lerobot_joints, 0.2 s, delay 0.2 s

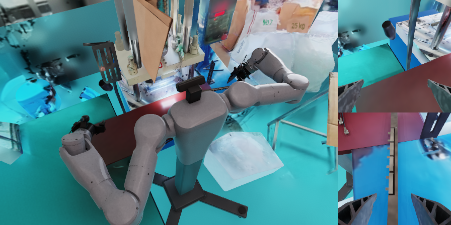R joints -160 -14 145 -88 29 -9 77, 271 -424 88, 14 55 -82, 97 -25 1, 42. L joints -2 54 4 -128 -62 25 -45, 257 395 236, 75 -32 -58, -41 -91 -2, 83. Camera -396 307 1159, 50 -24 -83, -43 -90 0
{"right_j1.pos": -159.6, "right_j2.pos": -14.5, "right_j3.pos": 144.7, "right_j4.pos": -88.1, "right_j5.pos": 29.2, "right_j6.pos": -8.9, "right_j7.pos": 76.9, "right_grip.pos": 51, "left_j1.pos": -2.1, "left_j2.pos": 54.0, "left_j3.pos": 4.4, "left_j4.pos": -128.0, "left_j5.pos": -61.6, "left_j6.pos": 24.6, "left_j7.pos": -44.8, "left_grip.pos": 100}

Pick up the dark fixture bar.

{"right_j1.pos": -160.2, "right_j2.pos": -13.3, "right_j3.pos": 142.2, "right_j4.pos": -87.1, "right_j5.pos": 29.9, "right_j6.pos": -10.3, "right_j7.pos": 74.9, "right_grip.pos": 40, "left_j1.pos": -2.1, "left_j2.pos": 54.0, "left_j3.pos": 4.4, "left_j4.pos": -128.0, "left_j5.pos": -61.6, "left_j6.pos": 24.6, "left_j7.pos": -44.8, "left_grip.pos": 100}
